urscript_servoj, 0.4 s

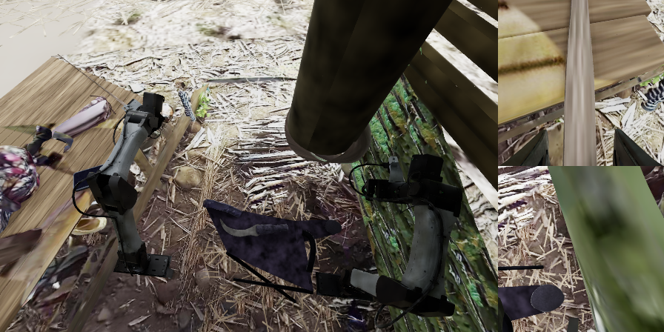R joints -12 76 98 -85 -7 -11, 271 -436 703, 47 3 -88, 3 -100 -2, 98. L joints -4 117 121 -56 -34 -56, 518 457 657, 55 52 -65, 81 -52 26, 44. Camera -94 -20 1378, 52 4 -85, 10 -99 2
servoj([-0.2059, 1.3349, 1.7112, -1.4776, -0.1232, -0.2002]) # right
rq_move(0) # right
servoj([-0.0730, 2.0464, 2.1102, -0.9739, -0.5953, -0.9744]) # left
rq_move(141) # left

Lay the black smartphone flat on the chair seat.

servoj([-0.0804, 2.0239, 2.2450, -1.1449, -0.6004, -0.9946]) # left
rq_move(140) # left
